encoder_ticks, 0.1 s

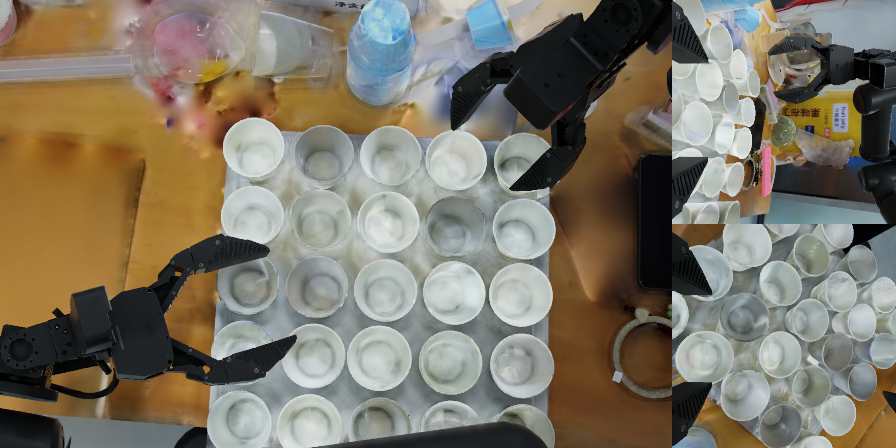R joints -54 -62 61 -106 -12 6 87, 377 -172 125, -27 39 -88, 83 56 0, 81. L joints 28 32 2 -128 16 8 -64, 262 57 142, 16 -96 -24, -99 -17 0, 85. Camera 155 19 1060, 18 -3 -98, -15 -99 0
1437,1344,2741,845,1911,2115,3035,81,2362,2407,2074,596,2227,2141,1316,85

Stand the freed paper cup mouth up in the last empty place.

1438,1295,2725,823,1888,2097,3045,83,2379,2414,2127,604,2248,2130,1284,86
